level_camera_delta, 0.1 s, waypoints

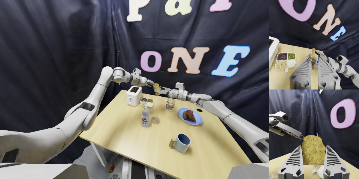R 232 369 652, -71 12 69, 70 14 70, 105. L 158 314 636, 78 43 45, 62 -60 -51, 30. Base. Camera 660, 0 50 87, 100 0 0

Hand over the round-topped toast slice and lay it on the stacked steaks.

R508498501500499500498 L490498489501500502501 B500500501
